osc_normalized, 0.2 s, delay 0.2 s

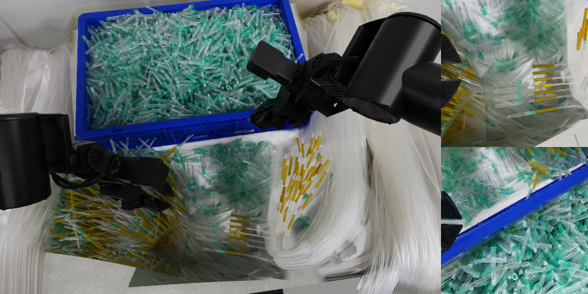R 477 -20 160, 10 42 -90, 97 -23 0, 5. L 282 159 103, -4 -44 -90, -100 9 0, 17. Camera 157 17 803, 35 5 -93, 14 -99 0

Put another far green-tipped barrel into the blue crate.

[0.070, -0.017, 0.010, 0.000, 0.000, 0.000, 1.00, 0.012, -0.047, -0.022, -0.008, -0.003, -0.024, 0.66]
